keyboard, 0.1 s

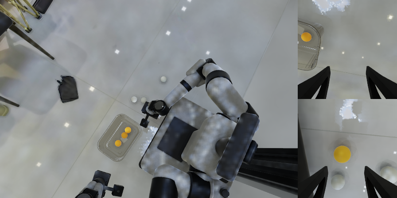R 20 1136 203, 9 99 -6, -89 11 44, 53. L -220 960 -160, 0 100 -1, -27 -1 -96, 53. Camera 1239, 0 97 25, 100 0 0

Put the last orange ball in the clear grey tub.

R> d2 f4 w2
